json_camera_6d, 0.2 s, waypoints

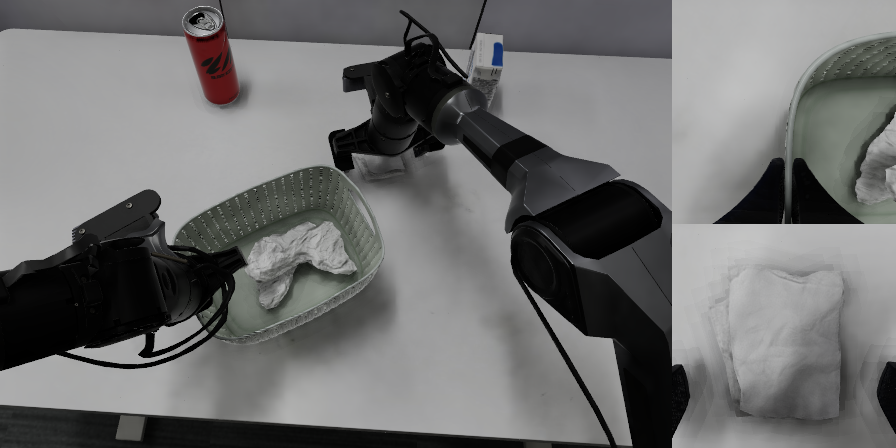R 64 -98 778, -6 24 97, 97 -22 11, 99. L -155 70 586, -3 11 99, 89 -46 8, 3. Camera 678, 0 -45 -89
{"right": {"position": [0.064, -0.098, 0.778], "rotation": [-0.239, -0.945, 0.222, 0.969, -0.219, 0.111], "gripper": 0.099}, "left": {"position": [-0.155, 0.070, 0.586], "rotation": [-0.464, -0.882, 0.088, 0.885, -0.458, 0.078], "gripper": 0.003}}

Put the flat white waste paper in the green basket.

{"right": {"position": [0.066, -0.086, 0.794], "rotation": [-0.228, -0.943, 0.242, 0.972, -0.208, 0.107], "gripper": 0.100}, "left": {"position": [-0.155, 0.070, 0.586], "rotation": [-0.464, -0.882, 0.088, 0.885, -0.458, 0.078], "gripper": 0.000}}
